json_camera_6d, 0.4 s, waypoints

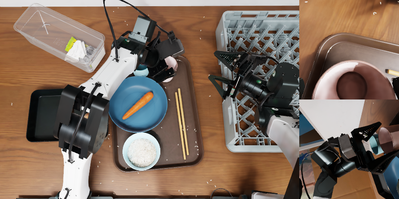R 190 -93 754, -78 -50 37, 1 59 81, 97. L 64 -122 888, 61 7 79, 33 88 -33, 89. Camera 889, -1 -33 -94
{"right": {"position": [0.190, -0.093, 0.754], "rotation": [0.625, -0.638, 0.450, 0.014, 0.586, 0.810], "gripper": 0.097}, "left": {"position": [0.064, -0.122, 0.888], "rotation": [0.722, -0.463, -0.514, 0.331, 0.884, -0.330], "gripper": 0.089}}

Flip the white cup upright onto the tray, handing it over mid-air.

{"right": {"position": [0.189, -0.093, 0.754], "rotation": [0.633, -0.631, 0.448, 0.016, 0.589, 0.808], "gripper": 0.097}, "left": {"position": [0.044, -0.132, 0.860], "rotation": [0.722, -0.465, -0.512, 0.333, 0.882, -0.332], "gripper": 0.089}}
